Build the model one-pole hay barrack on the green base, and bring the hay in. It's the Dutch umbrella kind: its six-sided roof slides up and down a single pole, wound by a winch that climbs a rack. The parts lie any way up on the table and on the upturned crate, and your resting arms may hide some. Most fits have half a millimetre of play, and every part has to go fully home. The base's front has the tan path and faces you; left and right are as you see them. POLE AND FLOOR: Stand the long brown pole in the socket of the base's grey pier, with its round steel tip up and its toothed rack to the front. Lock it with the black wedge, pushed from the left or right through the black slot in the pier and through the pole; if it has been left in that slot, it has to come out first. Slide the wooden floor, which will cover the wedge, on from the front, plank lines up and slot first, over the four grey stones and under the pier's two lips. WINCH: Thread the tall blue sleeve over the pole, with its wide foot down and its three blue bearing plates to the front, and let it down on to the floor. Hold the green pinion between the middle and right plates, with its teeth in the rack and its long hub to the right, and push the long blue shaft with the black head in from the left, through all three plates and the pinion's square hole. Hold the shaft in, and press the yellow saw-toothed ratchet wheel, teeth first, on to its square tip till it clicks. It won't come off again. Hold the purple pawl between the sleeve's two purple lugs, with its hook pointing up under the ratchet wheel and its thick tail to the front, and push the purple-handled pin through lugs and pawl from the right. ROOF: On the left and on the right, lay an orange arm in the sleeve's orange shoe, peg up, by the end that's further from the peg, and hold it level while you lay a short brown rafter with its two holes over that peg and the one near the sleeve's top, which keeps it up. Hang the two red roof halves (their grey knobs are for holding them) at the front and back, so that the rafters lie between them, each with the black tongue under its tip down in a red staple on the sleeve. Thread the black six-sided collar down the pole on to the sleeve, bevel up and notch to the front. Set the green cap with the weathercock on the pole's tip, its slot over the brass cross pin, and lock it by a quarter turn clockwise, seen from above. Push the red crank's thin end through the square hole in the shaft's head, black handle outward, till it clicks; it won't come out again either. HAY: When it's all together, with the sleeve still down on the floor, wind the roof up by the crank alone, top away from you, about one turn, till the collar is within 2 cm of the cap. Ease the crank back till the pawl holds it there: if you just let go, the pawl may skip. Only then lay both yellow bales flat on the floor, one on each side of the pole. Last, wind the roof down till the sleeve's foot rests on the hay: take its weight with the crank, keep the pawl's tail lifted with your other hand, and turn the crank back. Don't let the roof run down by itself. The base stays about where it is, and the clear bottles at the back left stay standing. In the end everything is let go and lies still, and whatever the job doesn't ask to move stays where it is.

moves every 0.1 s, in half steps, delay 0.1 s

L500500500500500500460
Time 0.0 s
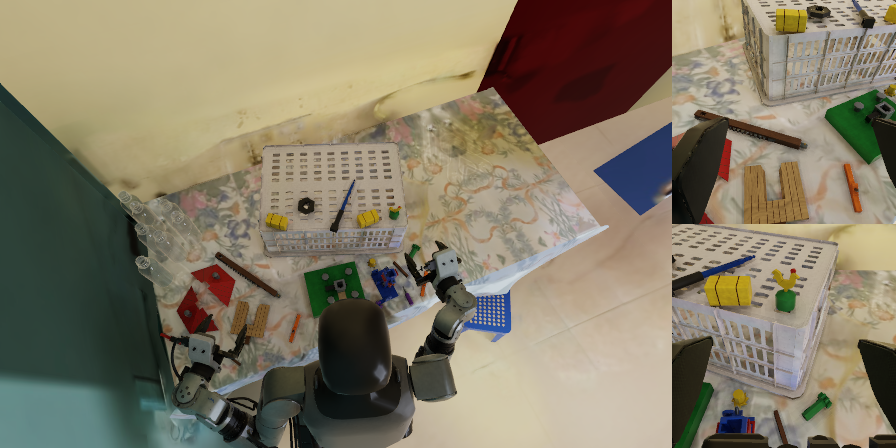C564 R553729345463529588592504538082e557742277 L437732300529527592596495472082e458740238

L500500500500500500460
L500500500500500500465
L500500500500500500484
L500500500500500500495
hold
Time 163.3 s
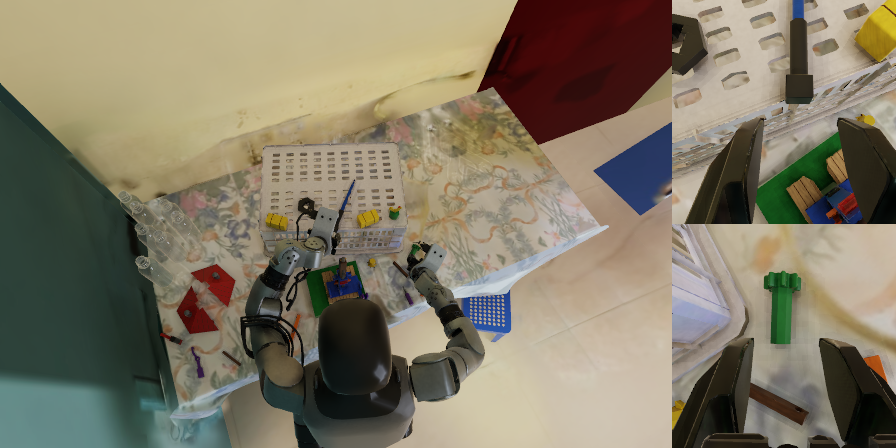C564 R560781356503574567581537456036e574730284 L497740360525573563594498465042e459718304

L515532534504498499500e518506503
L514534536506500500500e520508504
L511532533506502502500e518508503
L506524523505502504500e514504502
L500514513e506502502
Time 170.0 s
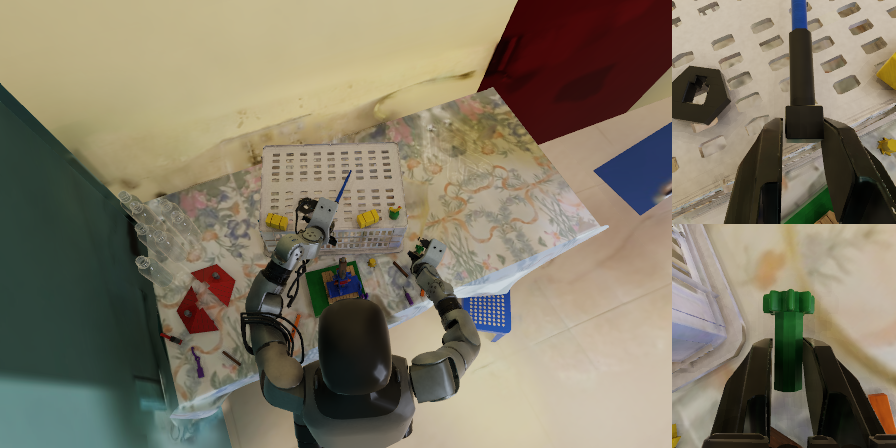C564 R561783361501572569586535462015e572729288 L495738368526568569591506459020e458714305

R505484497511488491490 L467492506512506514490
R505484497511486491490 L469490507513506512490
R505484497510486488490 L469494505511506512490
R504484499509490490490 L476498503509504511490
R500484500509490492490 L476500503509504511490
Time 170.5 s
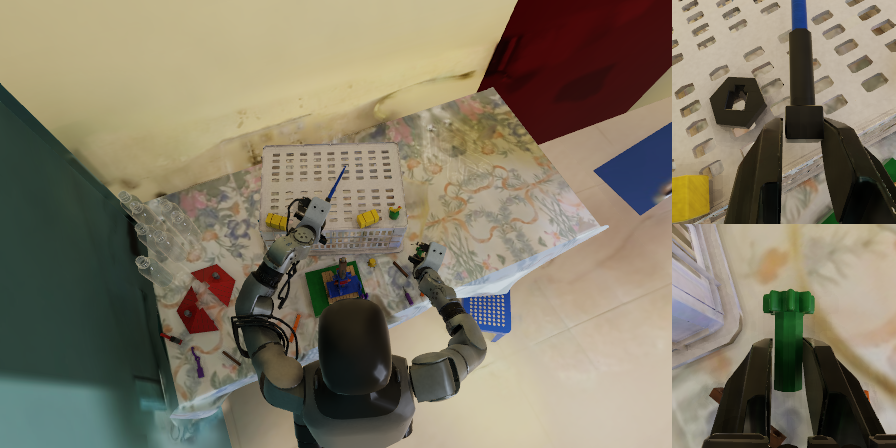C564 R562782358500569572591530472015e575728285 L488735369523563574589518457020e453713303

R501484498509488490490 L472500504511504512490
R501484496510486488490 L463498503513502512490
R501482496512486489490 L465498504513504512490
R499482496511486491490 L467496504513504512490
R500484500509490492490 L478498504509502511490
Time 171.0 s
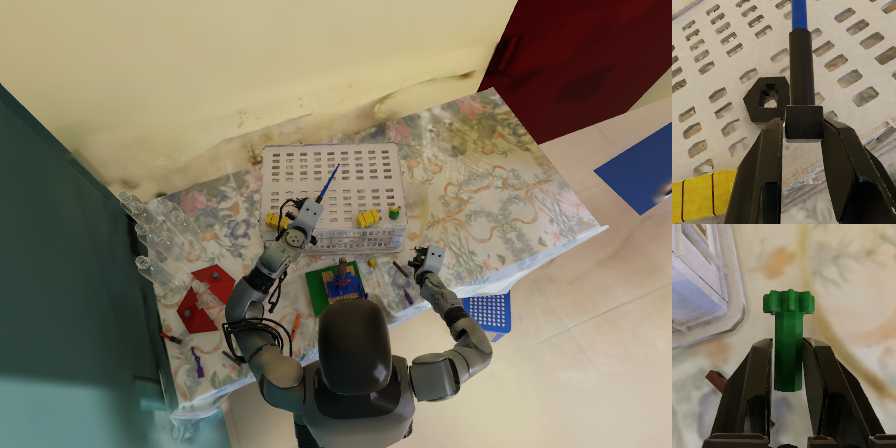C564 R562780356497566575595525482015e577727283 L481734370521558578586528456020e448712300

R498484499509490492490 L479500502509502511490
R497484495509486490490 L472500502511502512490
R496480492510484488490 L464496501516502515490
R494480492512482487490 L464494501516504515490
R495482496509488492490 L477496501513504512490
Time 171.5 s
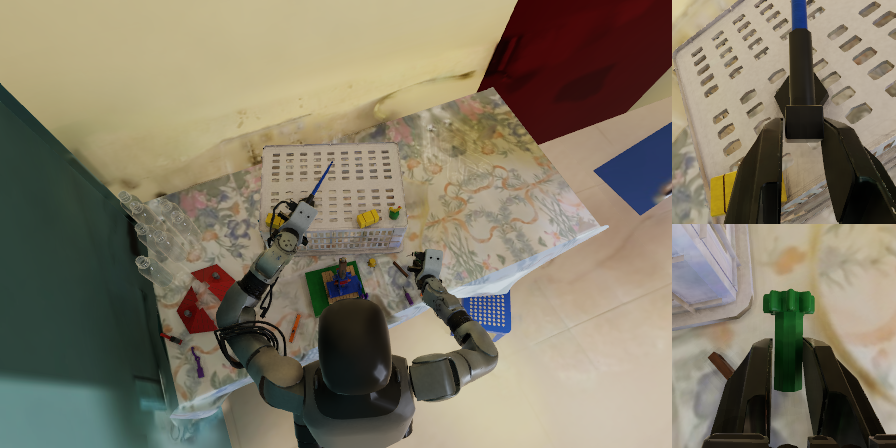C564 R561779353494564577598518493015e580726281 L475732371518553583582539458020e444712297

R493482496509486490490 L475496501513504512490
R490480493510482488490 L473496500516504515490
R487480488513476485490 L462494501521502519490
R488482492512482489490 L475496501517502514490
R486480491512482489490 L477492499519504514490
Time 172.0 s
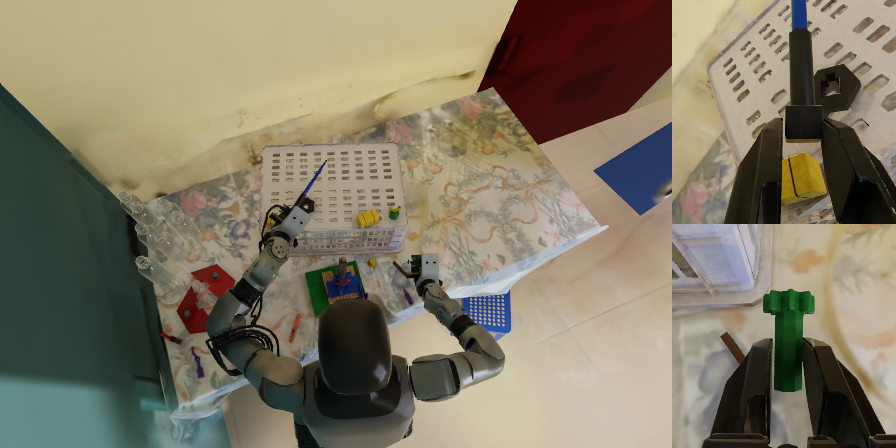C564 R558777350488561578599510507014e582724279 L470731371516544588576552461020e440712292

R483478488512478489490 L476492497520504517490
R480478483513474485490 L470492497523504522490
R476478484512474487490 L476490497523504520490
R474478483512476487490 L476488495523504520490
R476478484512476487490 L479490493523504520490
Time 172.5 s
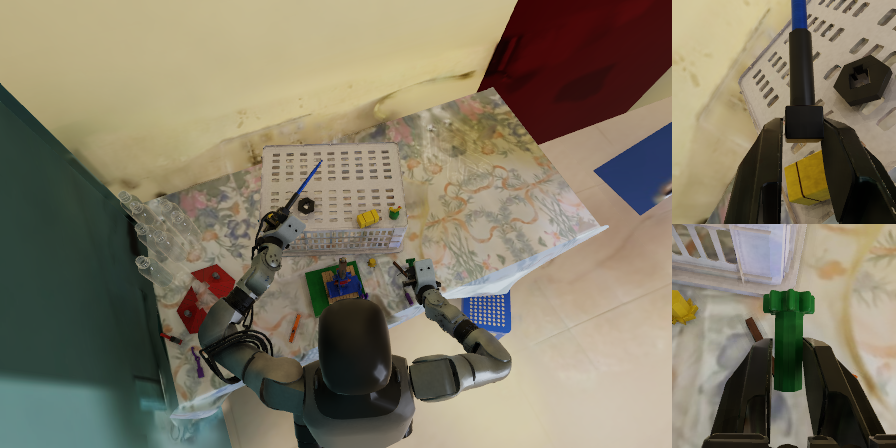C564 R554774346480558579597500524014e584721277 L465729370514532594568566467020e437712288

R480482490511482491490 L483492495516504515490
R480482490511482491490 L485494493516504515490
R479482487509480490490 L483494493517502518490
R476482484510476488490 L484496491519502519490
R479484487509480492490 L486496491516502515490
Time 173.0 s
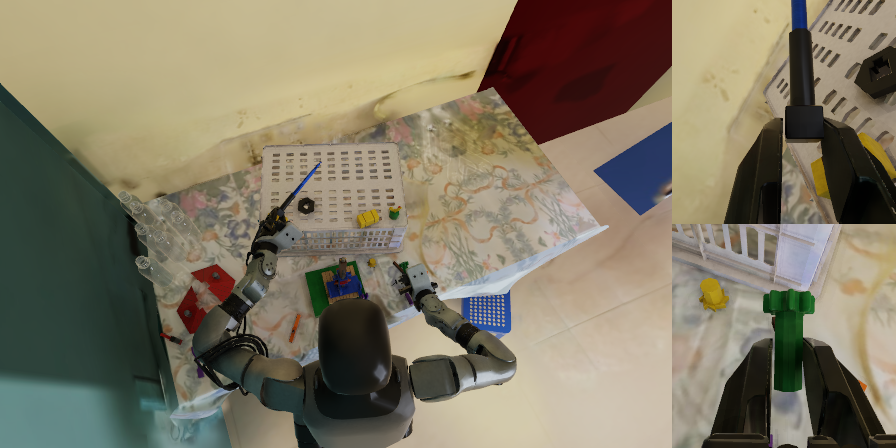C564 R550772343473556578592491538014e586719276 L462727369515521597559577475020e434712284

R478486485509480492490 L486498490516502515490
R476484484511480491490 L486498490517502518490
R472482481512478489490 L487498488519504519490
R476484484511480491490 L489500488517504518490
R478484485511480493490 L487502488516502517490
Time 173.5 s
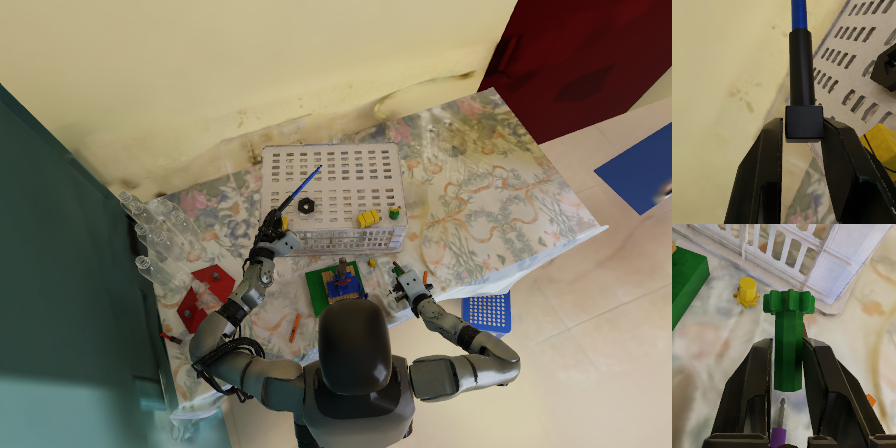C564 R544770339464554576584483551014e587717275 L461726367517510598550585483020e433712281

R476484484511478493490 L483504486517502518490
R472484481511478491490 L484506485517502520490
R472486481511480491490 L486506485516502517490
R474486483511480491490 L486510483515502519490
R474486482509478490490 L486514479515502519490
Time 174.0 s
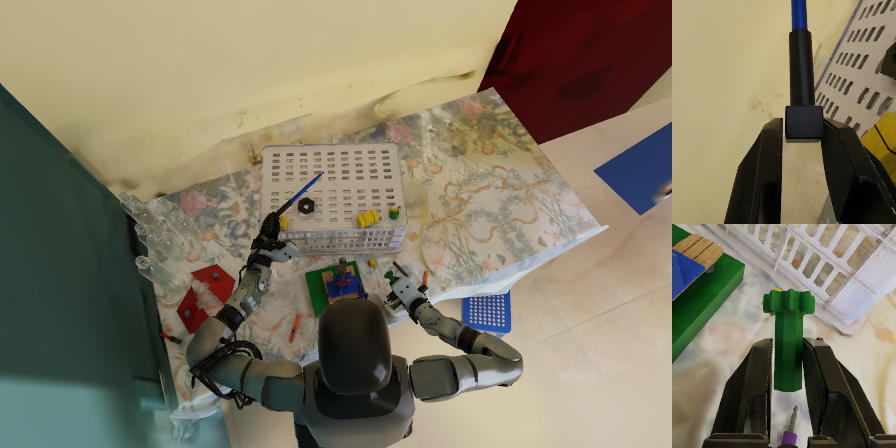C564 R539768335457552574574474562014e587716275 L460726364519499598540592493020e432712278

R472484481511476491490 L486516477517504520490
R474486483511478491490 L488514479515504519490
R476486484511480491490 L488518479513504519490
R476486484511480491490 L489524476513504519490
R474488483511480491490 L487530473512504521490
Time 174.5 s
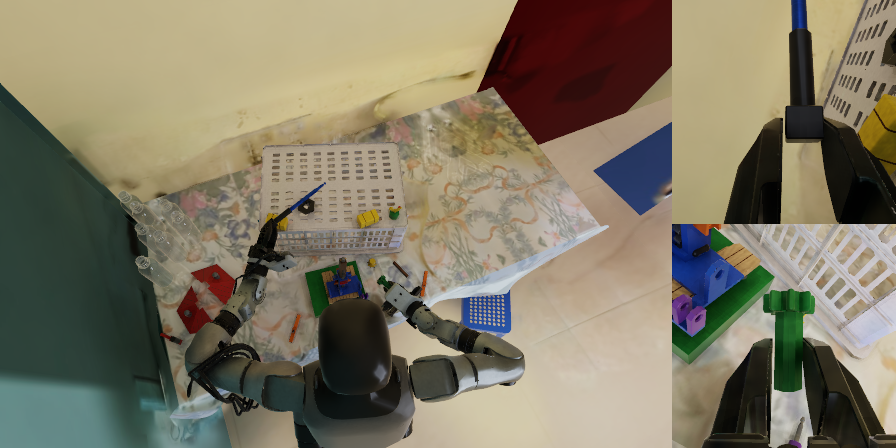C564 R534766331449551570562466570014e588714276 L459728360524490597528596503020e432713276

R474488483511480491490 L488530471512506521490
R477490487509482492490 L490530472509506518490
R481490488508484494490 L490534472505504516490
R483492488508486494490 L487534473504504514490
R485492489508486494490 L487534473504504514490
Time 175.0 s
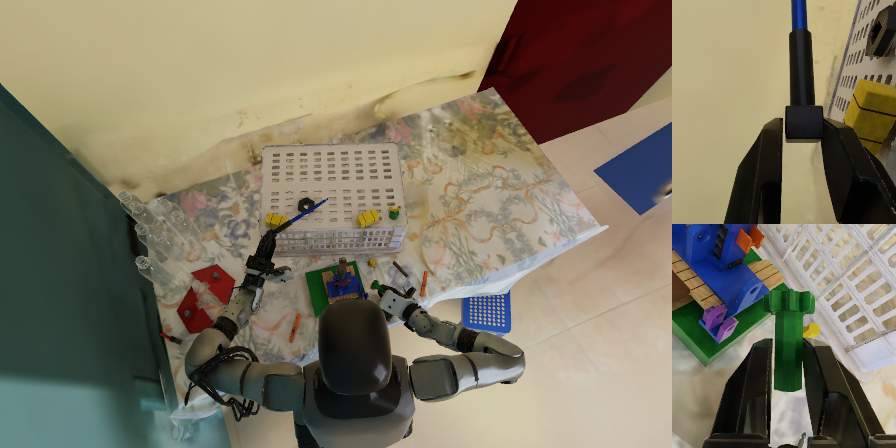C564 R530764328444550566552458575014e588714276 L458732354530485594519598510020e431714274

R484492491508486494490 L487536473504504514490
R484492491508486494490 L490538472504504514490
R486492491506488495490 L491534476502504513490
R486492491506488495490 L491534476501504511490
R486494491506488495490 L489536474499504510490
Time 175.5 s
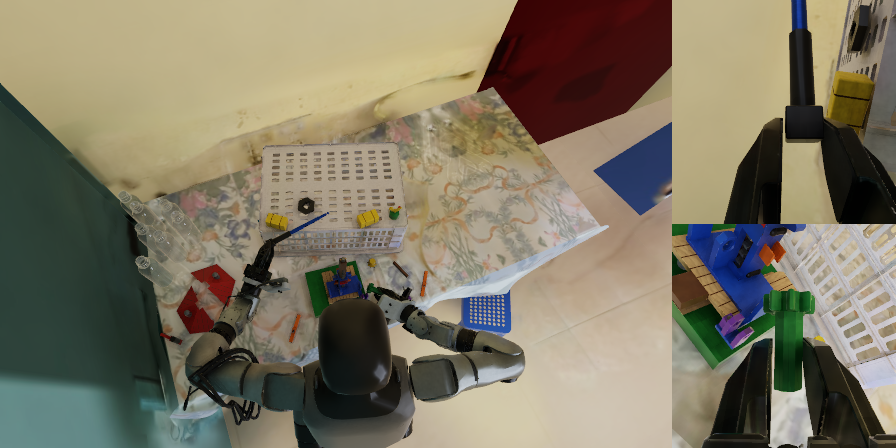C564 R527764326441550563543454577014e587714277 L457737350535482592512598515020e432716273

R486494491508488494490 L488540471499502510490
R486494491508490494490 L488540471499504510490
R485494493508490496490 L488540471497504510490
R485494493508488496490 L489540469497504510490
R485494493508488496490 L490540470497504510490
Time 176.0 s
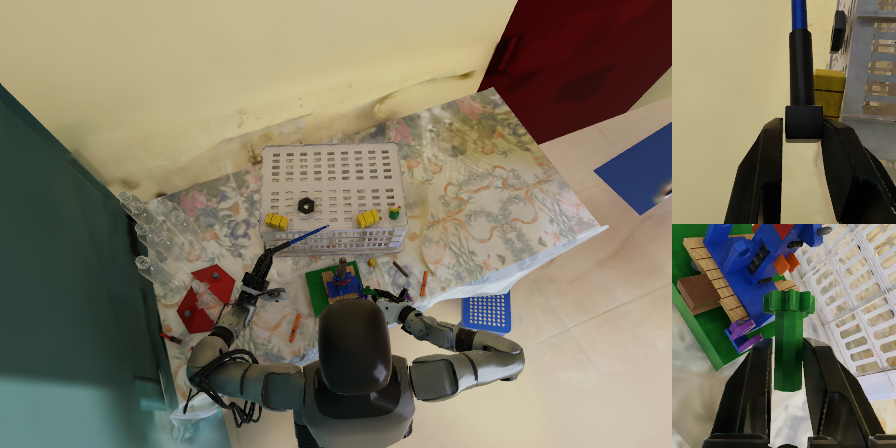C564 R525763325439550561536448578014e587714278 L456742345539483590507598516020e432717272

R486494491506490495490 L490538472497502510490
R486496491506490495490 L490538472495502509490
R483496493506490495490 L489540469496502507490
R485496493506488495490 L489540469494504506490
R485496493506488495490 L487540469493504508490
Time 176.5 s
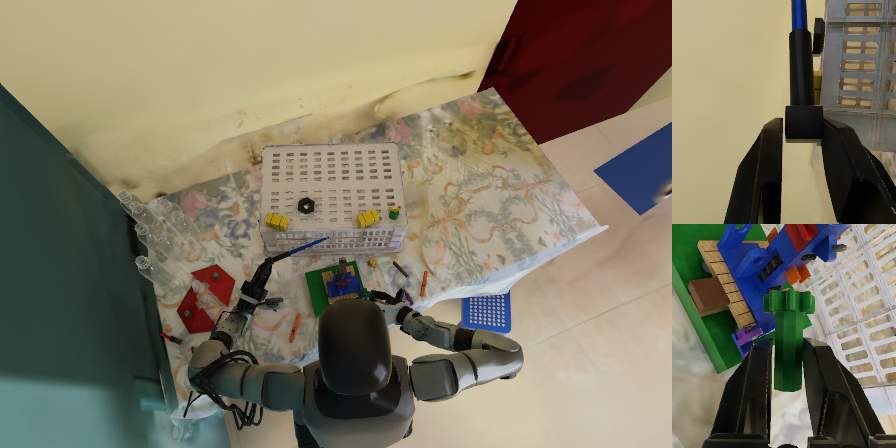C564 R523763324437551559528444578014e587714279 L456748341542483589505599516020e432719271

R485496493508488496490 L487540467493504508490
R485498493508490494490 L487542467494502506490
R483496493506490495490 L490542465494502506490
R485496493506490495490 L489538467493502508490
R487498496506490495490 L489538467491504508490
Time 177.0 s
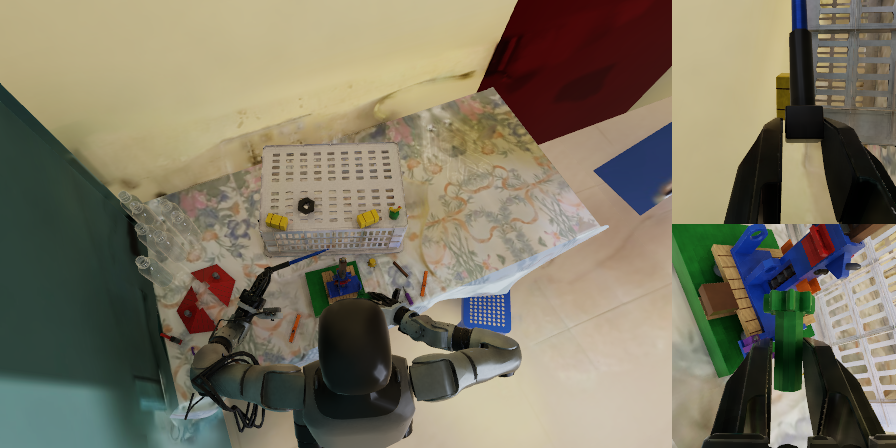C564 R521764323435552556520440578014e586715280 L455753336545485588502599515020e433721270

R487498496506490495490 L487538467492504506490
R487498496506490494490 L488540463490502505490
R487500496506490494490 L487540462490502505490
R485500495508490494490 L488540463490502505490
R487500496506490495490 L487540462492502506490
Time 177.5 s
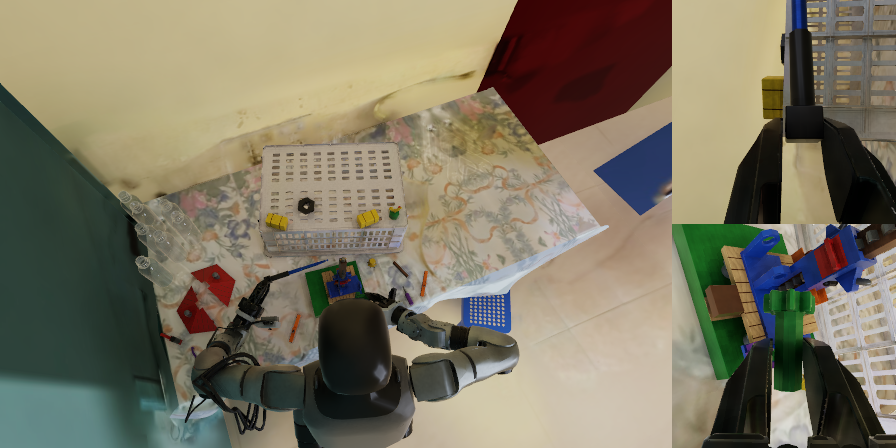C564 R519764322435553554512437577014e586715281 L454757332548488587501599513020e433722269

R487500496506490494490 L487540460490504505490
R490498497505492497490 L489532467492502506490
R489500496506492495490 L489532467490502505490
R486500498506490494490 L490534464490502505490
R487502500507490492490 L489538461488502505490
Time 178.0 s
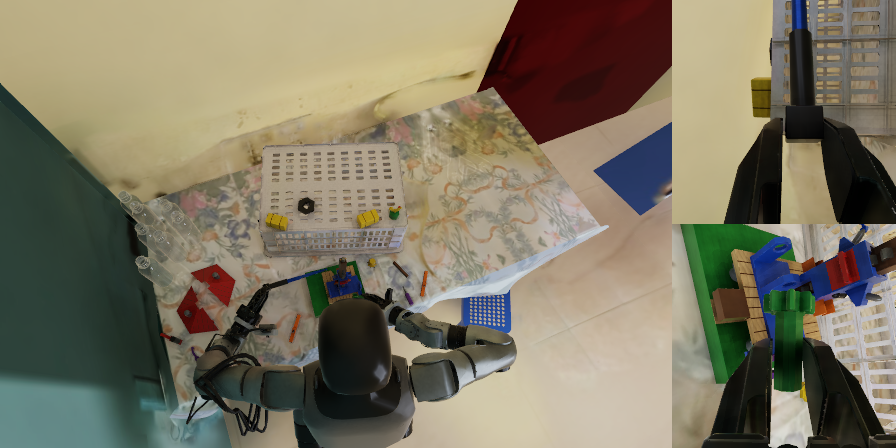C564 R517765322434555552505434575014e585716283 L453762327550490586500599511020e434724269

R490502499507490492490 L489536461488502505490
R490502499506490494490 L488534463488502505490
R490502499506492494490 L490532465490502505490
R492502500506494495490 L490528470490502505490
R491500501504494495490 L490526470491502503490
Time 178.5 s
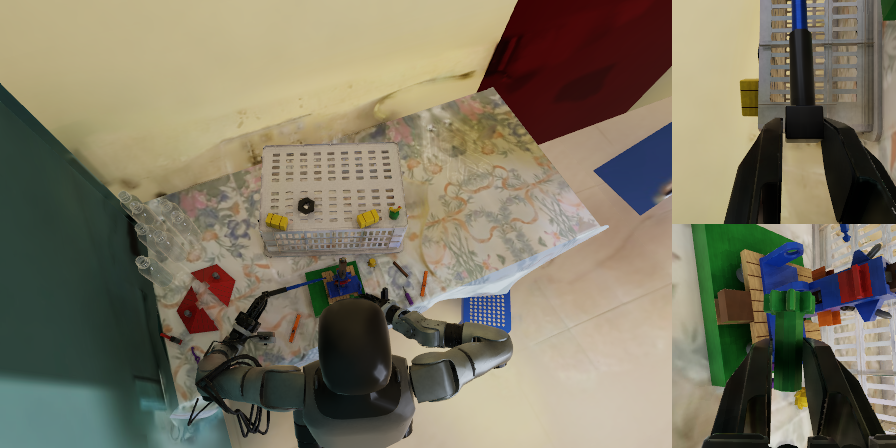C564 R516766322435557550497432573014e583717284 L452765324551493586500600508020e435726268

R491500501503494497490 L491526468491502503490
R493500502503494497490 L491526468491502503490e502508480
R493502502503494497490 L491526468490502505490e502508480
R493500502505496497490 L489520474492500504490
R491500501505496497490 L490518478492500504490
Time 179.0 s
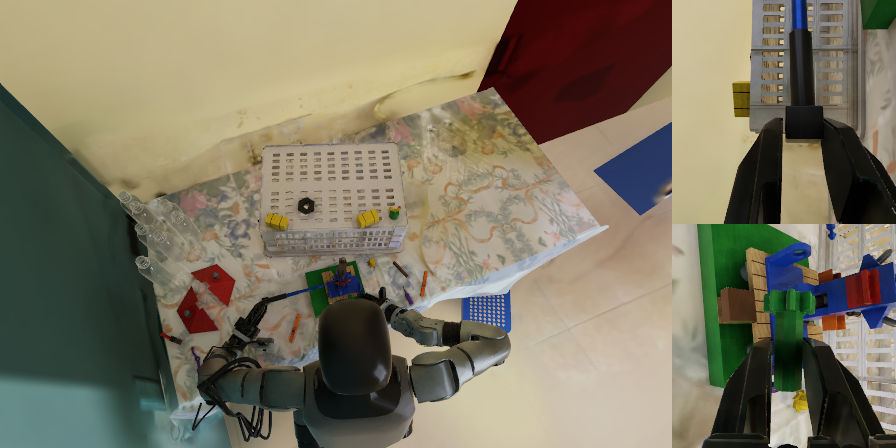C564 R515767322435558549492431572014e583717286 L452768321552495585500600506020e436727266

R493498502505496497490 L491520474491500503490
R493498502503496497490 L491520474492500504490
R495500503503496497490 L491520474492502504490
R493500502503496497490 L491522474491502503490
R493498502504496499490 L492522472491502503490
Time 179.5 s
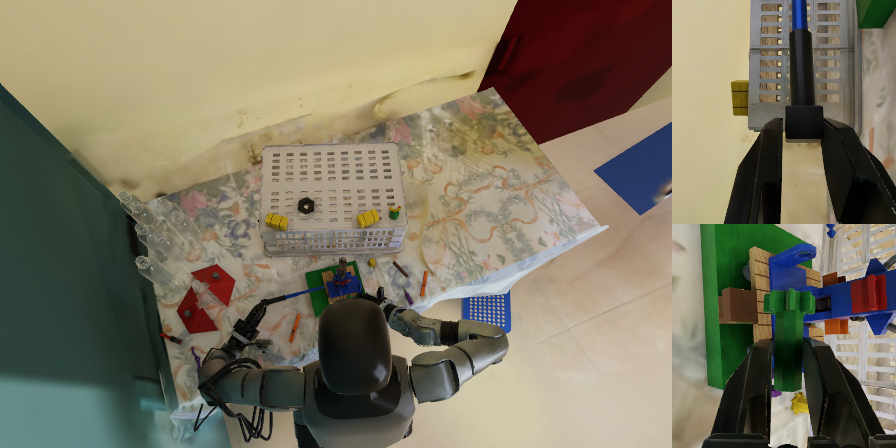C564 R514768322436560548489431571014e582718286 L451769319552496585500600505020e436728266

R494496500 L493518475492500504490
R493500502505494497490 L494518477492500504490
R491500503506494495490 L494516479492500504490
R490504505504492493490 L493516481492500504490
R491504503504494493490 L494516479492500504490
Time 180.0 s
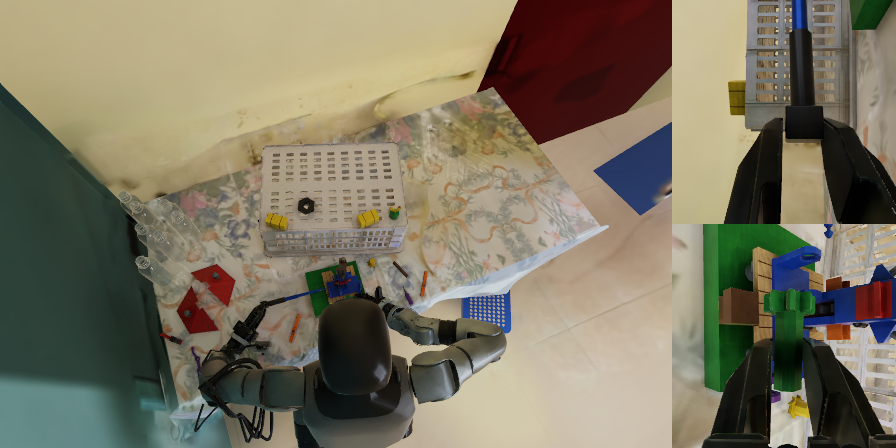C564 R513769323436561547485430570014e581719287 L451769318552496585500600505020e436728265

R492502504504496495490 L494514479492500504490e501502484
R496498501 L496514480492500504490e501502484
R497496503 L495512484492500504490
R496494501 L496512486495502503490
R496494501 L495514484493502502490
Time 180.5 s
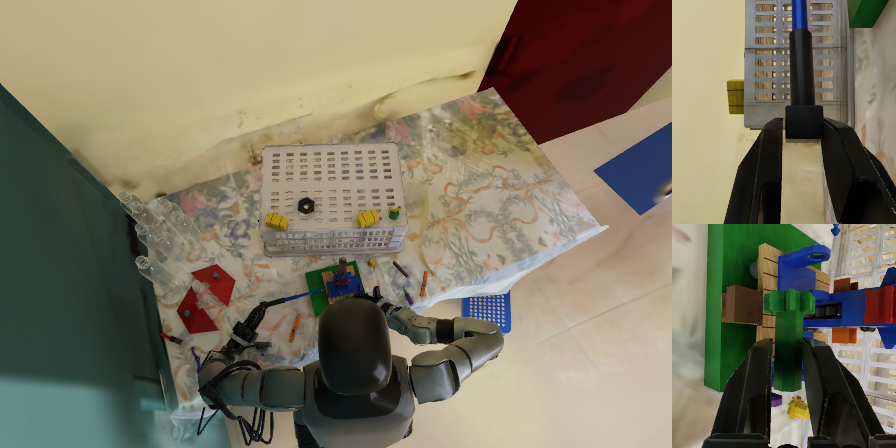C564 R513770323438562547482430569014e580719288 L451770318552497585500600504020e436728264

R496494501 L493514483492500504490
R495494503 L493512483492500504490
R496494501 L493514483494500505490
R496494501 L493514483494500505490
R496494501 L493512481494500505490
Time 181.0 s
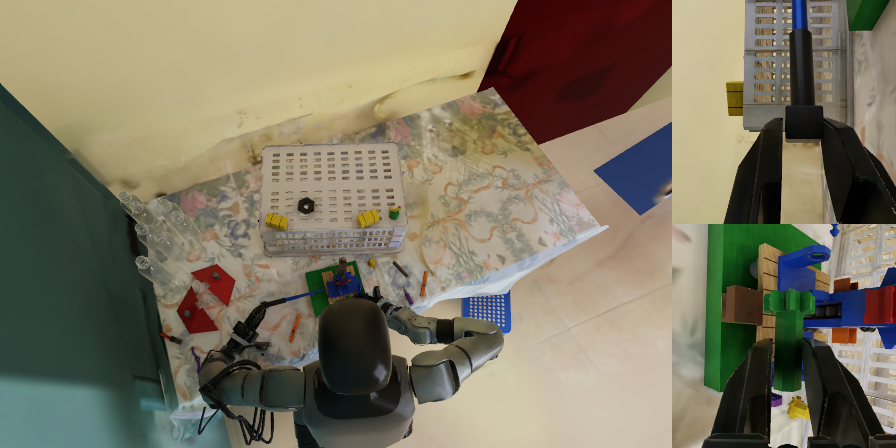C564 R513770323438562547482430569014e580719288 L451770318553497585500600504020e436728265

R496494501 L493512481492500504490
R496494501 L493512483492500504490
R496494501 L495514484493500502490
R496496501 L493514483493500502490
R496496501 L493514483494500505490
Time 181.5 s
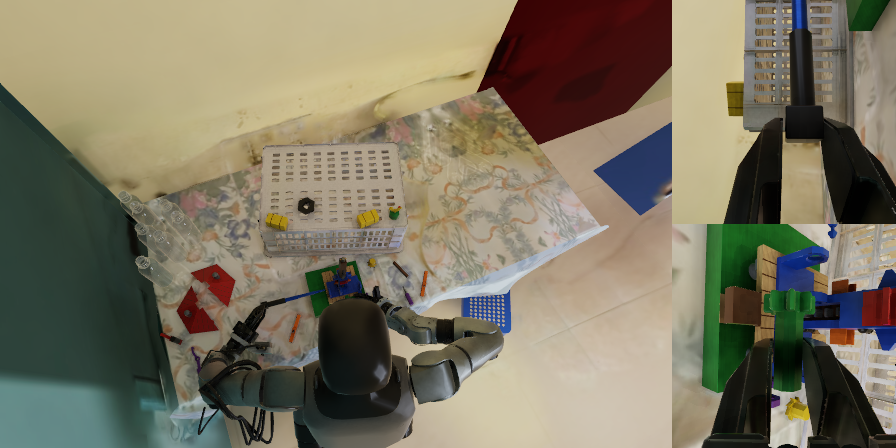C564 R513769323437562547482429568014e580719288 L451770318553497585500600504020e436728265

R497498501 L493512483494500505490
L495512484494500505490
R497498501 L495514482492500504490
L493514483492500504490
L493514481492500504490
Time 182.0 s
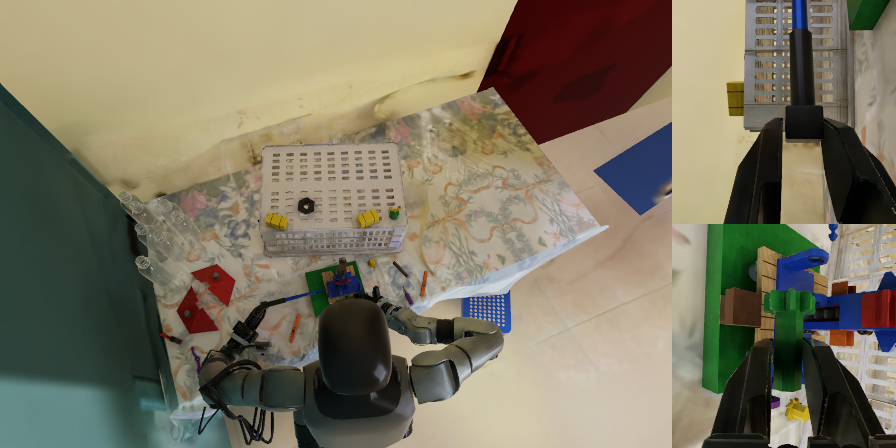C564 R513769323437562547481429568014e580719289 L451770318553497585499600504020e436729265

L493514481492500504490
R498498508e497500503 L493514483492500504490
R495502517e493502508 L493514483492500504490
R495504524e493502510 L491514481492500504490
R497504516e494502506 L491514482494500505490
R502504507 L493514483494500505490
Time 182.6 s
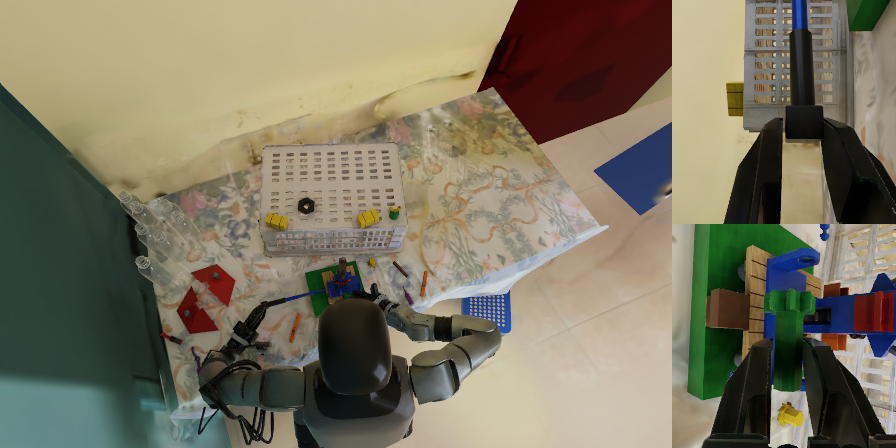C564 R512769325437561547481428567014e579720289 L451770318553497585500600504020e436729265

L493512481495500503490
L495512482493500502490
L495514482492500504490
L495514482492500504490
L493514483492500504490
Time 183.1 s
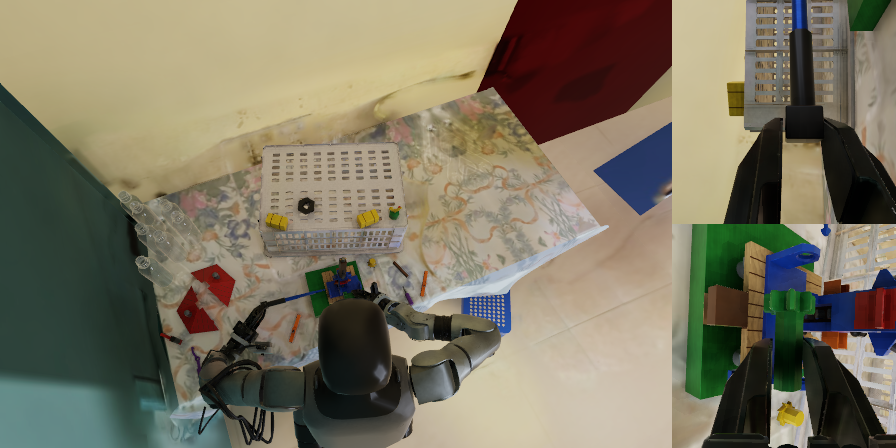C564 R512770326437561547481429568014e579720290 L451770318553497585499600504020e436729265

L491514482492500504490
L491514482492498504490
L493512483494500505490
L493512483494500505490
L491512482494500505490
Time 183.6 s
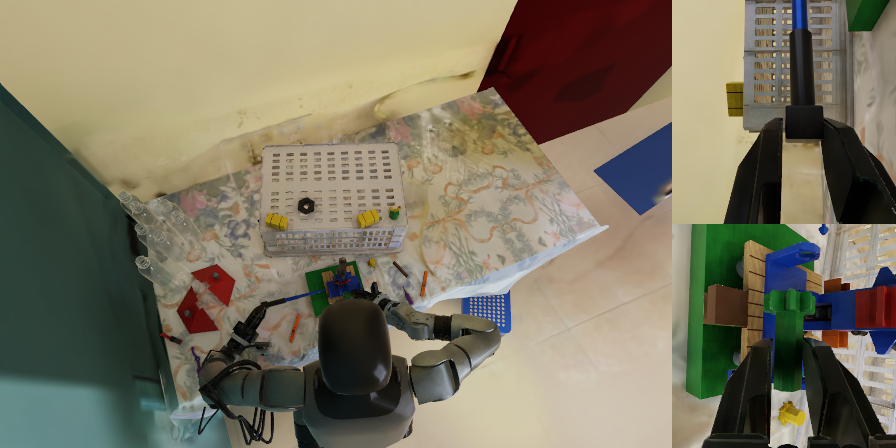C564 R512770326437561547482429568014e579720290 L451770318553497585499600504020e436728265

L493512483492500504490
L493512483492500504490
L493514483492500504490
L493514483495498503490
L493514483495498503490
L493512483495500503490
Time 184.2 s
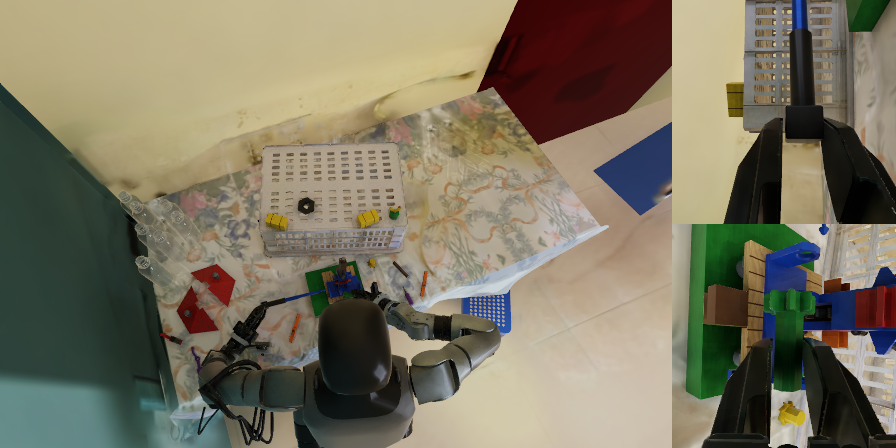C564 R512770326437561547482429568014e579720290 L451770318553497585500600504020e436728265

L491512482492500504490
L493514483492500504490
L495514484492500504490
L493514483492500504490
L493514483492500504490
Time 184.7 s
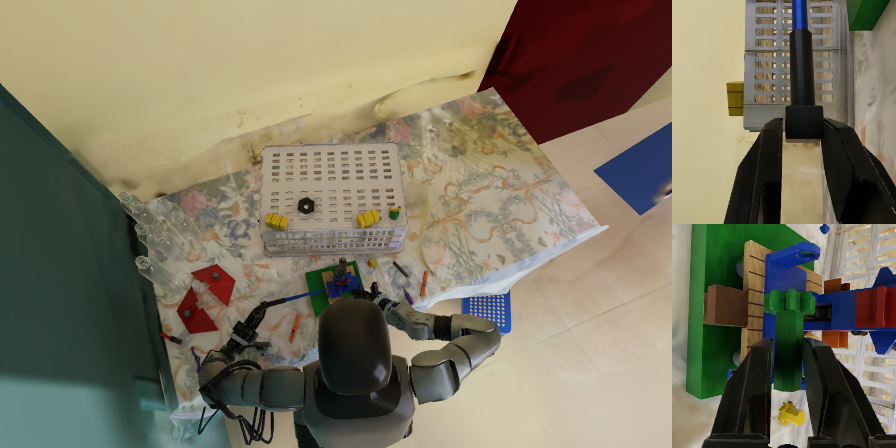C564 R512770326437561547482429568015e579720290 L451770318553497585499600504020e436728265

L493514483494500505490
L493512483494500505490
R502500501498502499490 L495512484495500503490
R504500501 L495512484495500503490
R505502504 L493512483492500504490
R503500503500504500490 L493514483492500504490
R502502507 L493514483492500504490
R503504509 L495514482493500502490
R498504508 L495512482495500503490
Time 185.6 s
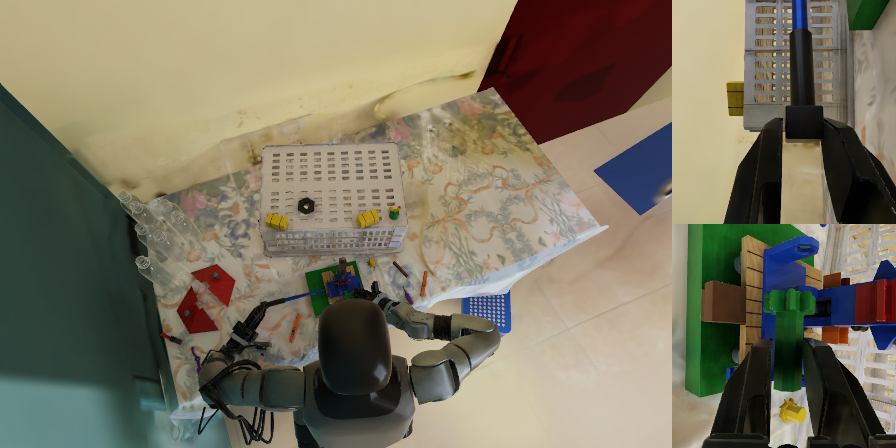C564 R512770327438562548483430569015e579720290 L451770318553497585499600504020e436728265

R496502507 L495514482495500503490
R492500506 L495514484492500504490
R496502505 L495514484492500504490
R498502508 L493514483492500504490
R499504510 L493514483494500505490
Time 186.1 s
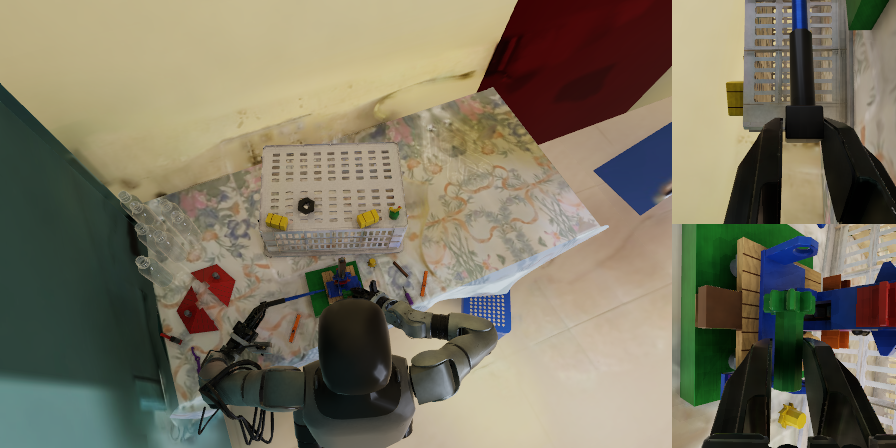C564 R511771328438562548483429569015e578721291 L451770318553497585499600504020e436729265

R498504512 L493514483494500505490
R498502512 L495512482493500502490
R498502512 L495512484493500502490
R499502510 L495512484492500504490
R499502510 L493514483492500504490
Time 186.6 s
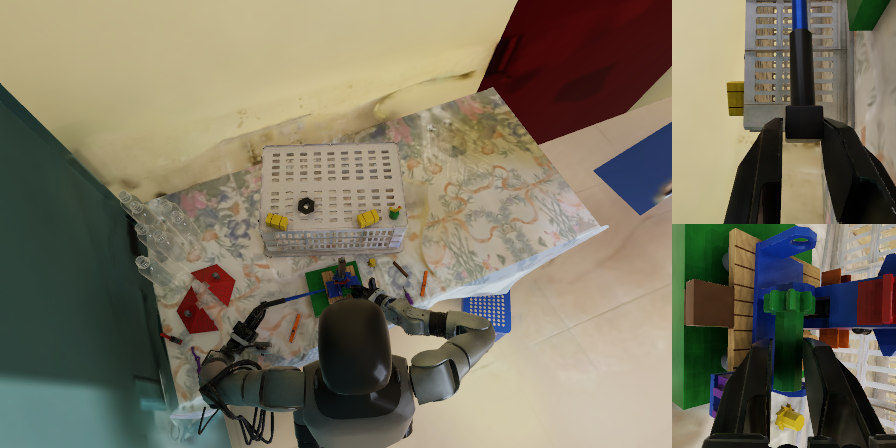C564 R511772330438562548483430569015e577721291 L451770318553497585499600504020e436729265

R498502512 L493514483494500505490
R498502512 L493514483495498503490
R500504513 L495512482495500503490
R501502509 L495512484494500505490
R502502507 L493512483492500504490
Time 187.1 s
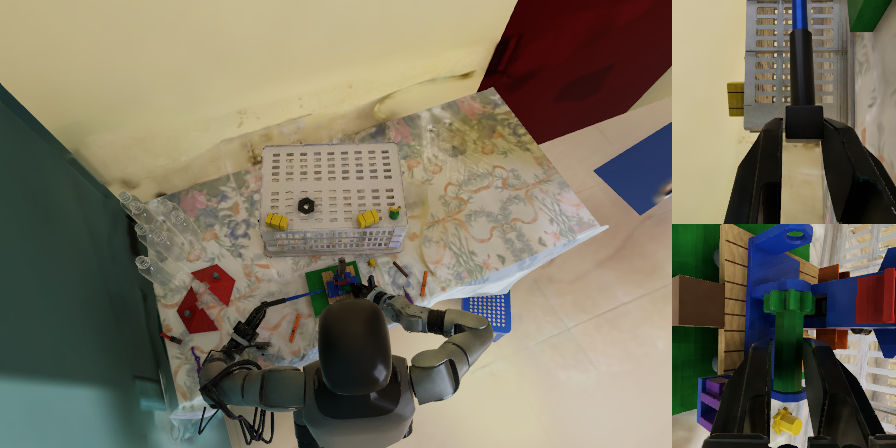C564 R510772331437562548483429569015e576722292 L451770318553497585500600504020e436729265

R501500503 L491514482492500504490
L493514483492500504490
L493514481492500504490
L495512482495500503490
L493514483494498505490
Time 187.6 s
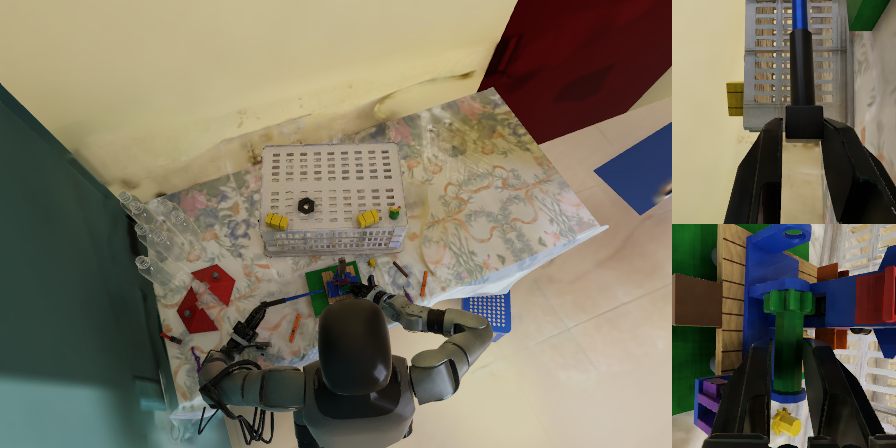C564 R510772332438562548483429569015e576722292 L451770318553497585499600504020e436728265

L493514483492500504490
L493514483492500504490
L493514481493500502490
L493514483494500505490
L495512484494500505490
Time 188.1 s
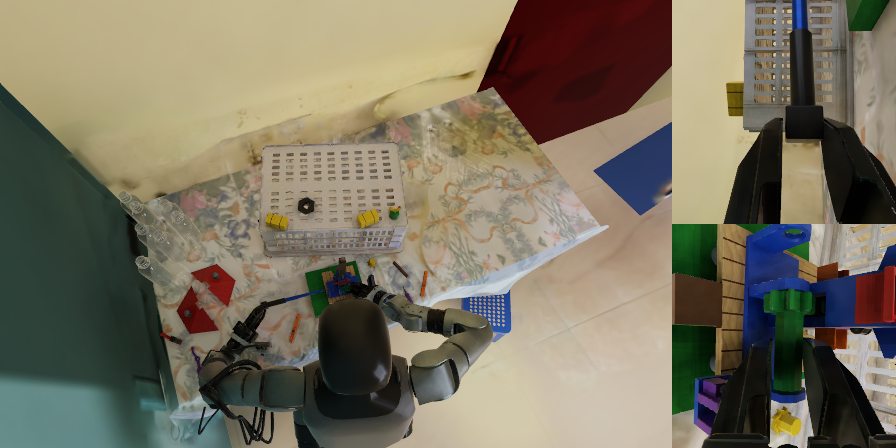C564 R510772332438562548483429569015e576722292 L451770318553497585500600504020e436729265

L495512484492500504490
L495512484493500502490
L493514483493500502490
L493514483493498502490
L493514483494500505490
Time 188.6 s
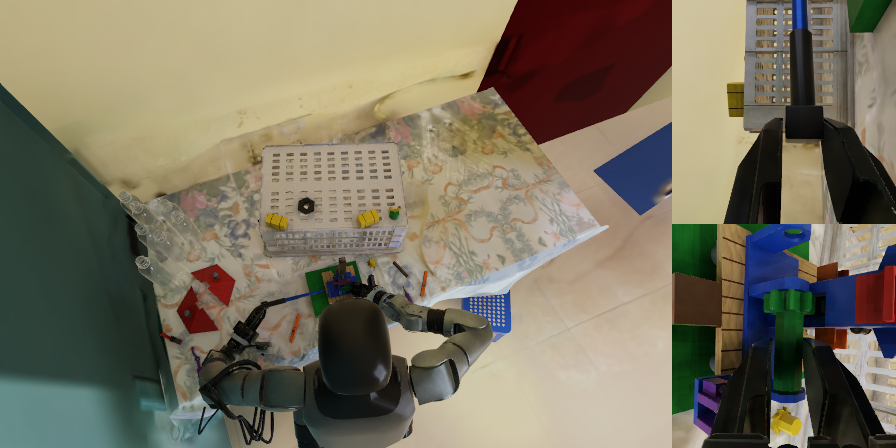C564 R510772332438562548483429569015e576722292 L451770318553497585500600504020e436729265

L493512483494500505490
L491514482494500505490
L496514486492502504490e499500496
L502518492489504503490e501502503
L506520495489506503490e502502507
L502518492491504503490e501502503
